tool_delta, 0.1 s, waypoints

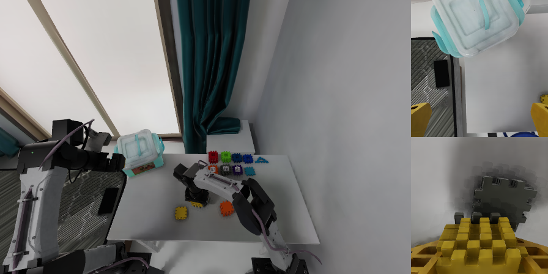R -41 796 306, 3 100 -2, 97 -3 -23, 44. L -366 520 343, 1 87 49, 100 2 -6, 94. Camera 840, 0 75 67, 100 1 0

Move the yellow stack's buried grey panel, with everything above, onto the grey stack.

R516516489505502508496 L500500500
